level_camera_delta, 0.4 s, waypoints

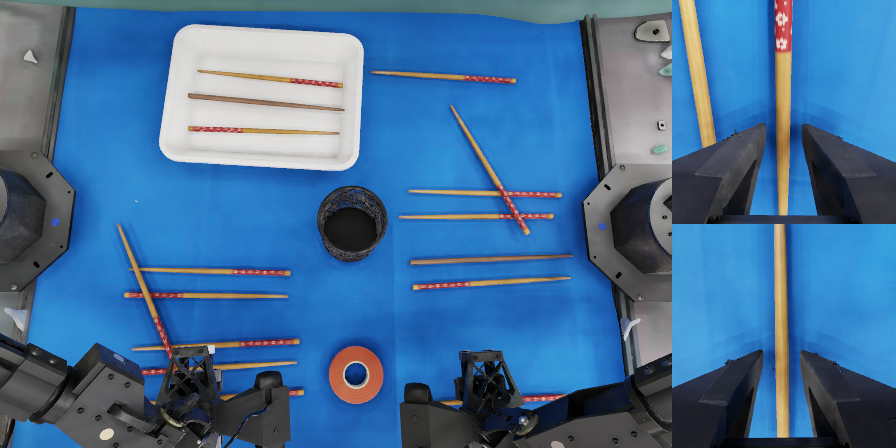R 191 651 -113, -4 100 0, -4 0 100, 19. L -165 651 -108, -2 100 0, 6 0 -100, 18. Camera 665, 2 98 21, 100 -2 0

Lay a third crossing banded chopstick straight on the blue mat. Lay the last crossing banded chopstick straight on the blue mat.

R501472505500500500501 L500474500500500500501
